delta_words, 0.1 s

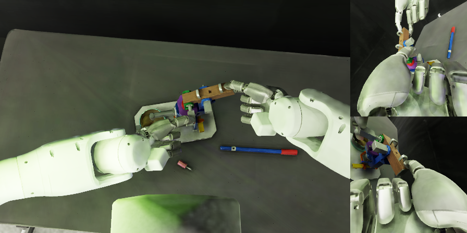R 130 821 315, -89 30 33, -33 -94 -3, 25, tips -50 -74 198, -48 -108 198, -29 -74 101, -9 -77 96, 10 -85 87. L 41 857 243, 95 3 33, -2 100 -2, 14, tips -41 85 192, -42 107 192, -23 80 98, -2 81 92, 15 86 84. Camera 1053, 0 96 28, 100 0 0

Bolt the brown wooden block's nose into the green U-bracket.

R right 0 tipaway 0 close 25t500500500i500500500m500500500r500500500 L left 1 away 2 tipaway 0 close 14i500500500m500500500
